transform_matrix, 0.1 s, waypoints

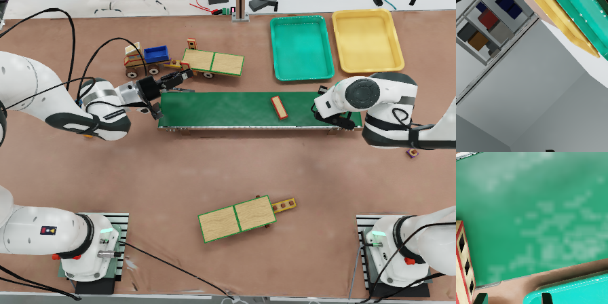R 466 -334 168, 47 -16 -87, 34 94 1, 38. L 513 171 250, 42 -91 0, 64 29 -71, 43. Camera -22 4 1024, 31 4 -95, 1 -100 -4
right matrix: -0.817 0.336 0.469 0.466 0.297 0.942 -0.157 -0.334 -0.495 0.011 -0.869 0.168; gripper: 0.038
left matrix: -0.644 0.641 0.418 0.513 -0.296 0.295 -0.909 0.171 -0.706 -0.709 0.000 0.250; gripper: 0.043

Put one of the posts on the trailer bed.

right matrix: -0.817 0.334 0.471 0.451 0.297 0.942 -0.153 -0.359 -0.495 0.014 -0.869 0.148
left matrix: -0.646 0.644 0.409 0.514 -0.291 0.288 -0.912 0.171 -0.706 -0.709 0.001 0.250
